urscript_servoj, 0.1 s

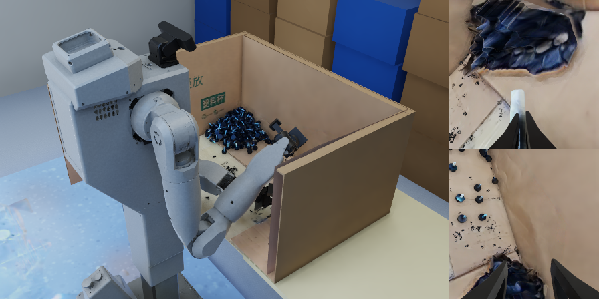R joints 0 -7 -6 126 49 -9 74, 543 -179 301, 73 47 -50, 66 -29 69, 40. L joints 21 17 -74 -97 15 34 -32, 456 -205 61, 78 -46 -42, -62 -64 -46, 6. Camera -571 -1246 1305, 49 67 -56, 81 -59 0
servoj([-0.0068, -0.1136, -0.1036, 2.2077, 0.8634, -0.1600, 1.2939]) # right
rq_move(143) # right
servoj([0.3650, 0.3032, -1.2968, -1.6868, 0.2589, 0.5859, -0.5626]) # left
rq_move(237) # left

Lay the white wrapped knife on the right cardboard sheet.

servoj([-0.0032, -0.1064, -0.1051, 2.2090, 0.8575, -0.1607, 1.2924]) # right
rq_move(141) # right
servoj([0.4040, 0.2582, -1.3117, -1.6630, 0.2798, 0.6540, -0.4867]) # left
rq_move(251) # left
